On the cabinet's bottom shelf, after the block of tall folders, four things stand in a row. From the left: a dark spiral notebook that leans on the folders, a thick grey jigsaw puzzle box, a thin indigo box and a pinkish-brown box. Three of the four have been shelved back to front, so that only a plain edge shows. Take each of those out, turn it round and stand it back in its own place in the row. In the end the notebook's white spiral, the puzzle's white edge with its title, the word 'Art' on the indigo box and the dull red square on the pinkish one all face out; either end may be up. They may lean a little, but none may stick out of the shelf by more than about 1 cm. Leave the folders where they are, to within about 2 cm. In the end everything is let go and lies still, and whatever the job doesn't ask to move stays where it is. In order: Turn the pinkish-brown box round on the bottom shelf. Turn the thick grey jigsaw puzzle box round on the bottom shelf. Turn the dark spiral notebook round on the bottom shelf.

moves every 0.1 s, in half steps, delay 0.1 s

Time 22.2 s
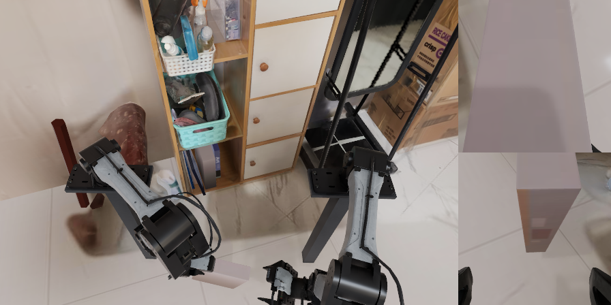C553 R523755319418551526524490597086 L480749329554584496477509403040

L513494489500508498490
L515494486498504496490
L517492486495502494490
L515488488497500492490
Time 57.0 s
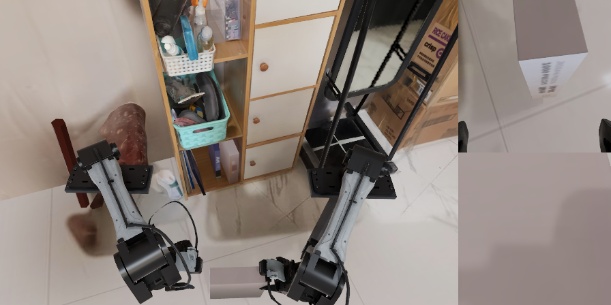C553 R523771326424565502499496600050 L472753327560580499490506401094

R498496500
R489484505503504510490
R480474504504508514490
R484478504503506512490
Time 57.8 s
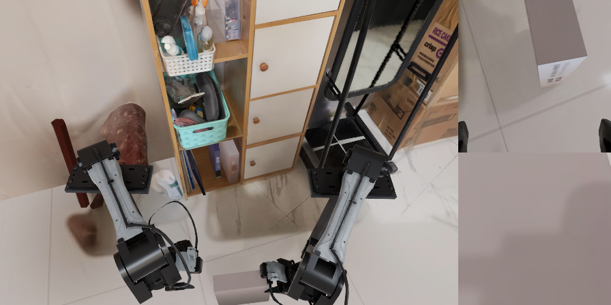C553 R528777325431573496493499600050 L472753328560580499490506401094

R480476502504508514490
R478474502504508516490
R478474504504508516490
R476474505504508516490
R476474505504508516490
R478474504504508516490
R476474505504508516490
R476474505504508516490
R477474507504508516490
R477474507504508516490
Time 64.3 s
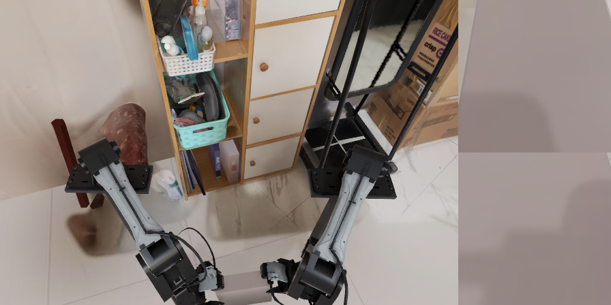C553 R529778325433574495492500600050 L491778321576565506507500400094

R476470505504510516490
R476472505504510516490
R476470505504510518490
R476470505504508518490 L500500500500500500460
R476470505504510516490 L500500500500500500460
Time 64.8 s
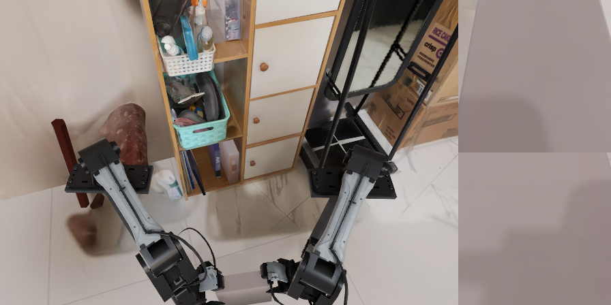C553 R529778325433574495492500600050 L492778321576564506507500400084

R474472505504510516490 L500500500500500500460
R476472503504508516490 L500500502500500500460
R476470503504508516490 L498500504502498500460
R476470503504508516490 L498500504502498500460
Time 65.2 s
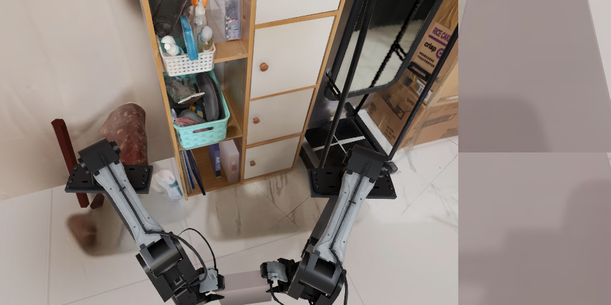C553 R529778325433574495492500600050 L492778320576565505507499400050

R476472503504508516490 L500500502502498498460
R490484499503502508540 L505492509503494494490
R502496496500498500540 L510482517507490487490
R515478492500498500530 L510484517507490487490
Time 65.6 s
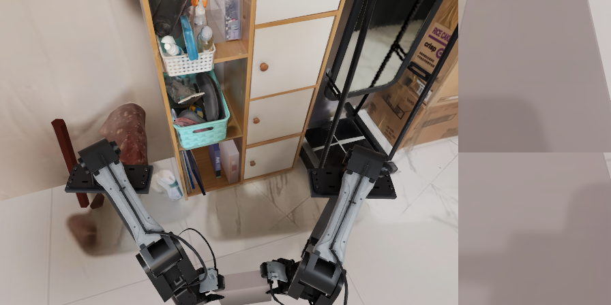C553 R528777325432573495493500600073 L492778320576565505507499400050

R529460491 L510484517507490487490
R542446495500502502500 L510484517507490487490
R538438496499506506500 L510484517507490487490
R521434492496514515500 L510464517506482485490
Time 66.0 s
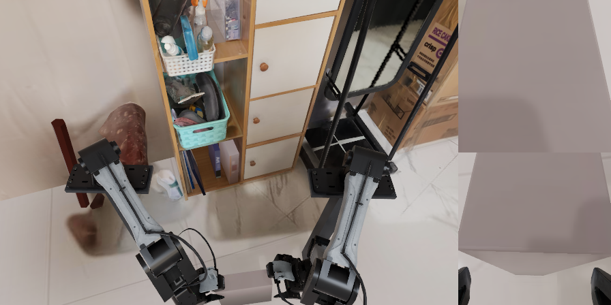C553 R534774325434575494488497599088 L492778320576565505507499400050

R509430493496520521500 L508444515506472481490
R485436475493524529500 L509424525504460479490
R467442457488526534500 L513410531497450474490
R455444457488526536500 L524402538493442471490
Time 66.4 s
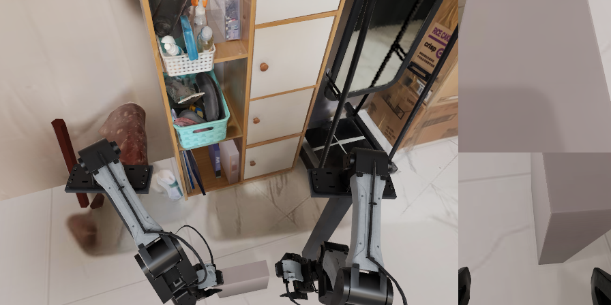C553 R537768324429571500493494600088 L490775326573566517517507402050

R453444461490524535500 L530402549492438469490
R467452472493516527500 L528422535492454469490
R465452478495518529500 L527426547494454468490
R462450482499520530500 L519428560499452474490
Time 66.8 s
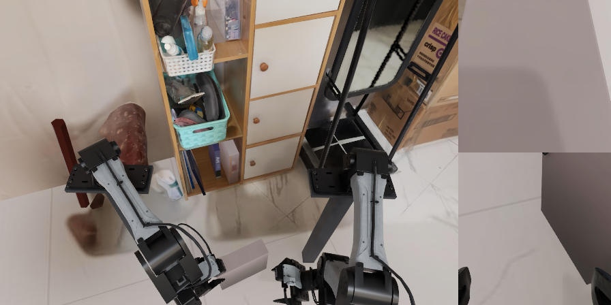C553 R533763320421562506503495600088 L491766331569564533539504408050

R457446475498522532500 L516422575504446477490
R452442469496522535500 L523418576501444474490
R454440469496520535500 L526420572501444472490
R456440471498520534500 L526422570501446474490
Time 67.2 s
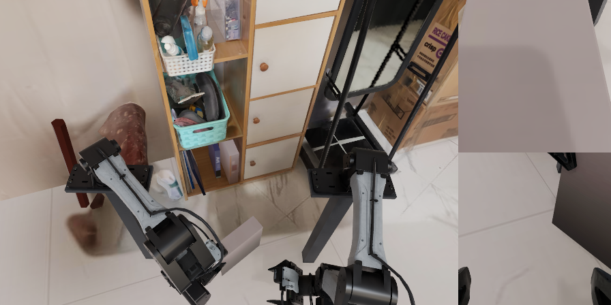C553 R528760319416552516513492599088 L490760342557566549561506421050

R461442472498518532500 L522428572501448476490
R464444470494516533500 L519432576502448480490
R475458479493510525500 L515438579504450481490
R485470488494506517500 L513440579504450483490
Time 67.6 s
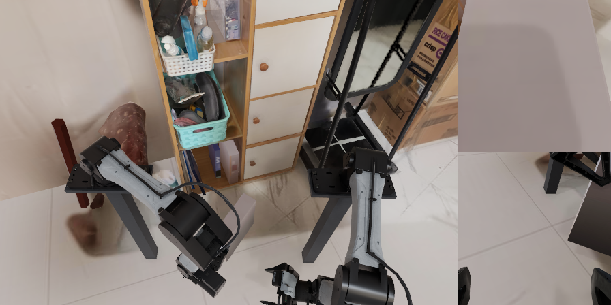C553 R524756317412541525522490597088 L492753353542566562581503442050

R492482499497502508500 L521444576506450481490
R495488507501502506500 L528446573506450481490
R500494514504502504500 L527452578506452481490
R502498520506500501500 L525458578506452481490
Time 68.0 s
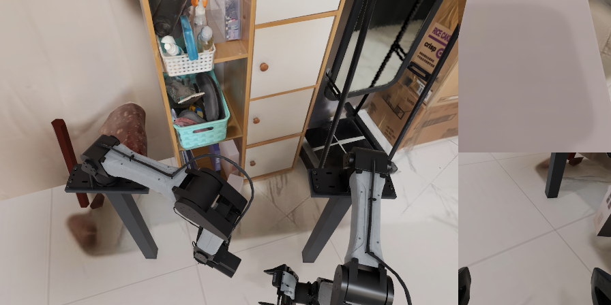C553 R524755316412540525524493597088 L492749365524567570593503464050

R500498518 L511466579509456487490
R500494518506500501500 L496474577511460491490
R500492514506500501500 L493480563511470495490
R499492512506500501500 L487486548514478496490
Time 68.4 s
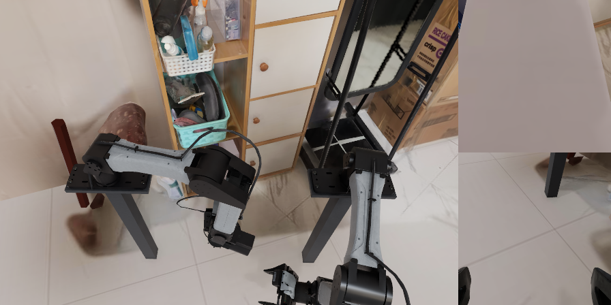C553 R524756317412540525524493597088 L492748378505568573600500493050

R499492510506502501500 L484492538514486498490
R499492512506502501500 L478496535516490500490
R499492512 L470498536517492504490
R499492510 L466498534517494506490
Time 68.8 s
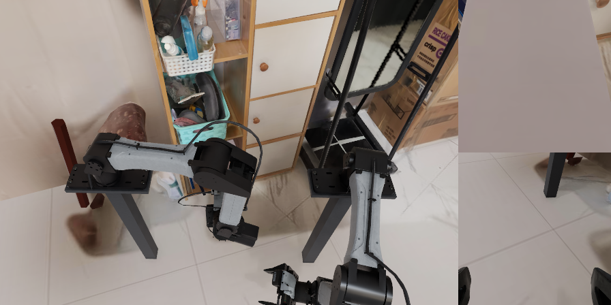C553 R524756317412540525524492597088 L491748382499569572600498503050

R499492510 L466500524513496507490
R499492510 L471502513507498507490
R499492510 L475504507505500506490
R499492510 L474504505503500506490
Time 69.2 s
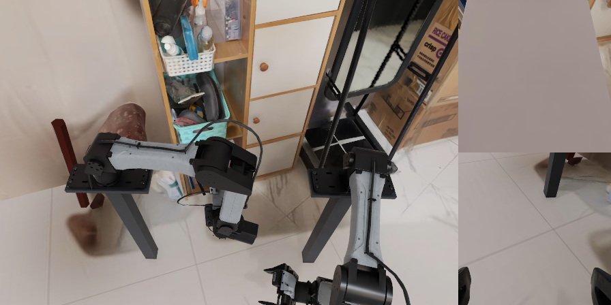C553 R524756317412540525524491597088 L490750383497571571600499506050

R499492508 L476502505503500506490
R498492504 L477498509507500507490
R498492502 L479494512511502507490
R498492500 L480490516513502507490
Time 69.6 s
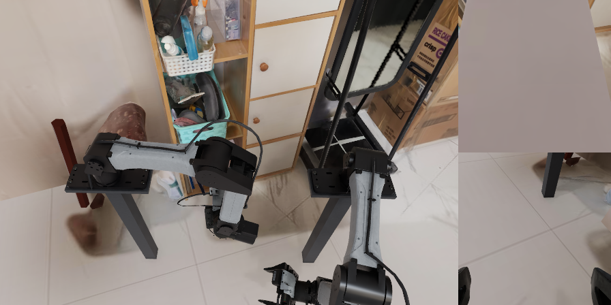C553 R524756318412540526524491597088 L490751381496574567600499508050

R498492500 L478490519515502506490
R498492500 L478490519515502506490
R498492500 L478488519515504506490
R498492500 L478488519515502506490
R500492500 L478488519515502506490
R500492500 L480490518515504504490
R500494500 L478488519515502506490
R500494500 L482488518515504506490
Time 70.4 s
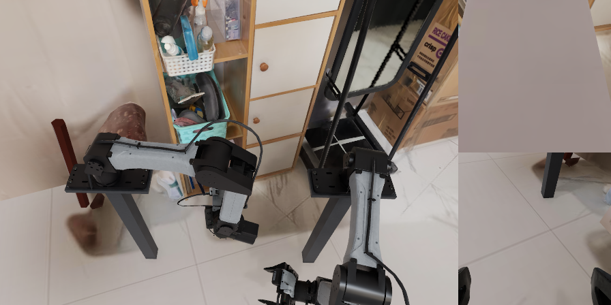C553 R524756318412539526525491596088 L490752381496575566600498508050

R500494500 L480488518515504506490
R500494498 L478488519515502506490
R500494498 L480488518515502506490
R500494498 L472482523521506508490
R500494498 L463476528527508511490
R500494498 L466476540529504511490
R500494498 L473480549531500509490
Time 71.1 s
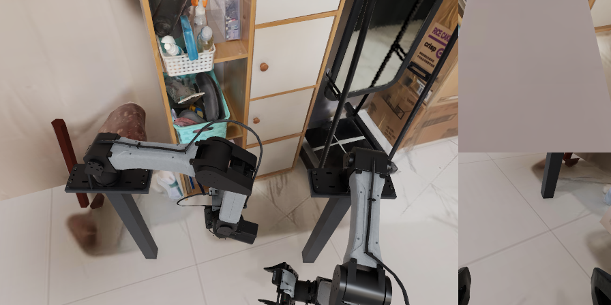C553 R524756318412539526525491596088 L489751381496574567600499508050

R500496498 L482486552529496507490
R500496498 L486490554525492507490
R500496496 L490492553521492506490
R500496496 L492492553521492506490
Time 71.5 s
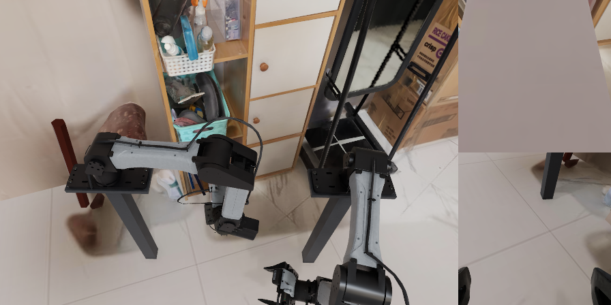C553 R524756319412539526525490596088 L489751386491571570599501512050

R500498496 L485494562519492512490
R500498496 L478496571520492516490
R500498496 L466500578520494516490
R500498496 L461500581520498516490
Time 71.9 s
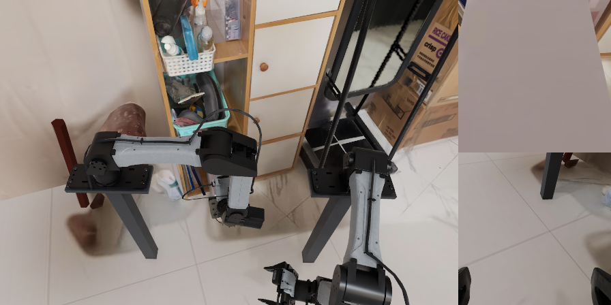C553 R524756319412539526525490596088 L490752393485571569598500521050

R500498496 L452500572518504518490
R500498496 L442496561519506522490
R500498496 L441492553517510524490
R500498496 L447492550517510524490
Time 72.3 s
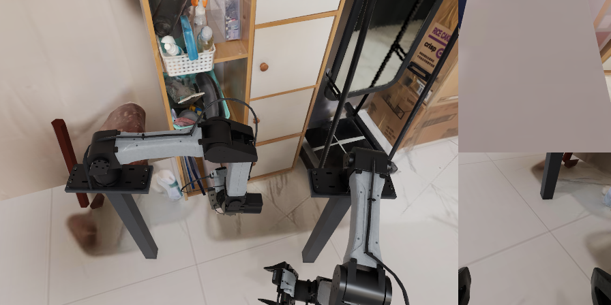C553 R524756319412539526525490596088 L488755402483571568597499525050

R500498496 L448496558517508524490
R500498496 L449498564517508524490
R500498496 L446500572517508524490
R500498496 L444500577515508527490
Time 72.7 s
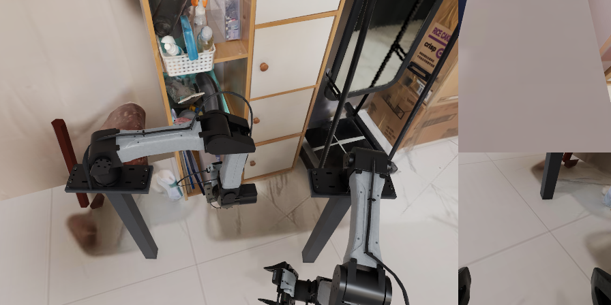C553 R524756319412538526525490596088 L485757410482571568597501524050

R500498496 L444502579515506527490
L446504578513506525490
R498498496 L453504580515504523490
L463502583516504520490
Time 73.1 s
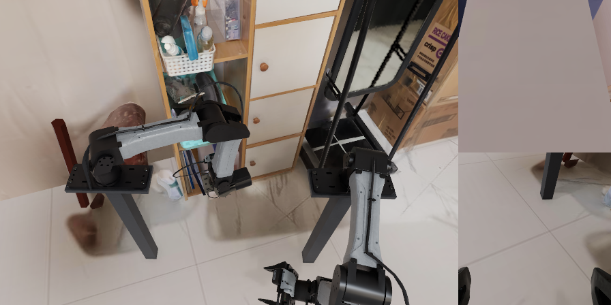C553 R524756319412538526525490596088 L482760422482571568597501525050

L466498578516502518490
R500498496 L468494572518500516490
R500498496 L470492558516498514490
R500498496 L471494545513498513490
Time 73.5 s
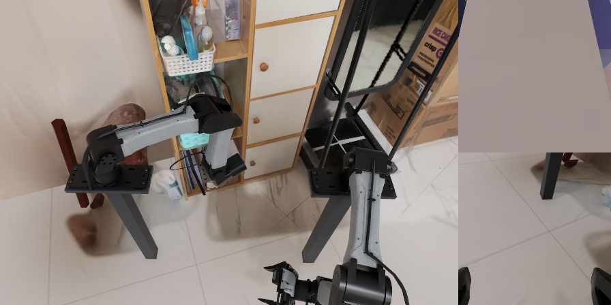C553 R524755319412538527525490596088 L479761433482569570597501524050

R500498496 L476498537511496509490
R500498496 L480498538513492507490
L480496536513490507490
L484496520515494508490
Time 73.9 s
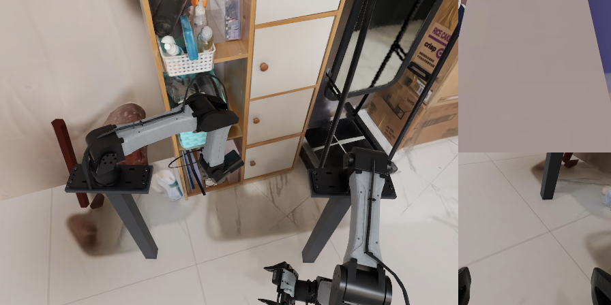C553 R524755319412538526525490596088 L478763438482569570597501525050

L485510492503500506516
L485524475490502503516
L485520477490502503513
L489522473488502501500
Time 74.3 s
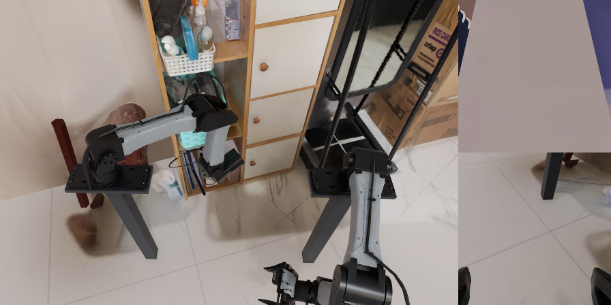C553 R524755318412538526525491596088 L478763439481568571597500525064

L495514458490502499500
L502506443492500497500
L508496431493498495500
L522486427497496490500
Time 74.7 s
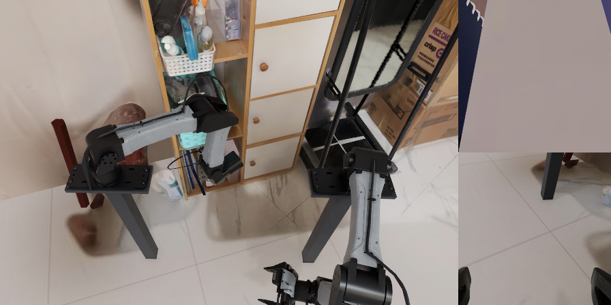C553 R524755318412538526525491596088 L477763435480569570597502526064

L526480427499494490500
L522478425499492490500
L524468425499496494493
L526460425502502500493
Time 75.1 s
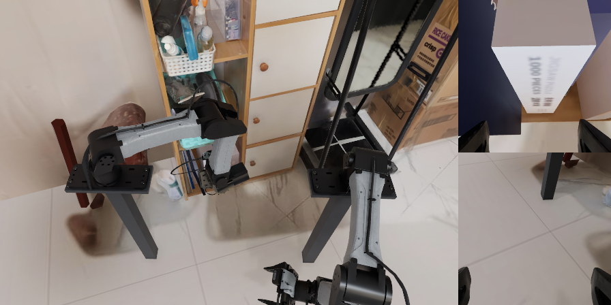C553 R524755318412538526525491596088 L480760424480569569597503525063

L526460423
L523464421501498492500
L490492431500494486500
L459518442498492482500
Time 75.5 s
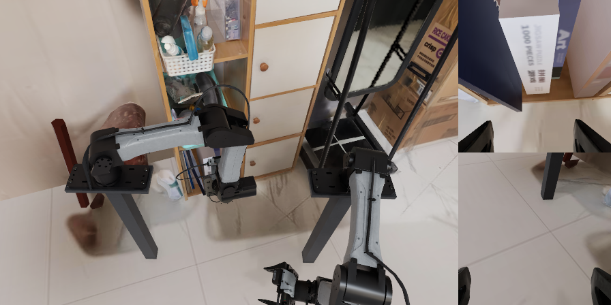C553 R524755318412538526525491596088 L485753413481568571598504522058

L424538446495492489500
L431536457493494495500
L416546469492494501500
L413550475492496501500
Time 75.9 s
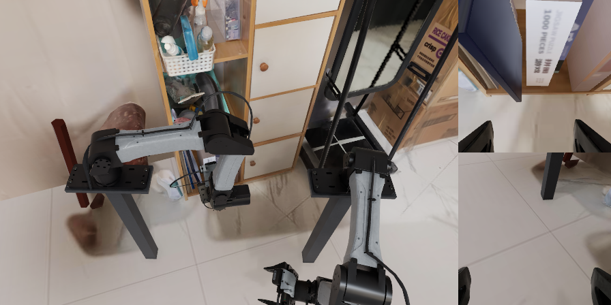C553 R524755318412538526525491596088 L481754408486568572597494524058

L405552478491498505500
L407546478489500509500
L430542490489500509500
L450538502491498509500
